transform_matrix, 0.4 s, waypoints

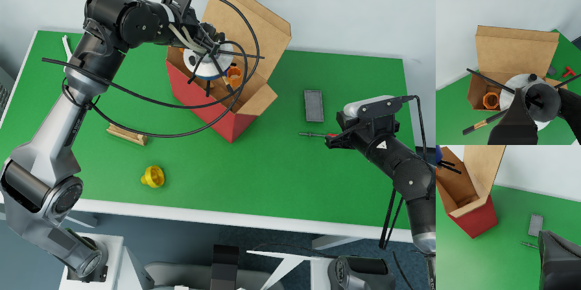R 294 -242 256, 77 27 -57, 33 -94 0, 0. L 398 53 373, 56 -44 -70, -59 -81 3, 46. Camera -30 1 861, 38 2 -93, 7 -100 0
right matrix: 0.540 0.330 0.775 0.294 0.190 -0.944 0.269 -0.242 0.820 0.002 -0.572 0.256; gripper: 0.000
left matrix: 0.582 -0.586 0.563 0.398 -0.392 -0.809 -0.437 0.053 0.712 0.034 -0.701 0.373; gripper: 0.046

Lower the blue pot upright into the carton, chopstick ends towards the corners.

right matrix: 0.549 0.323 0.771 0.295 0.185 -0.947 0.264 -0.243 0.815 -0.002 -0.579 0.253
left matrix: 0.531 -0.621 0.577 0.418 -0.391 -0.784 -0.483 0.046 0.752 0.031 -0.658 0.379; gripper: 0.000
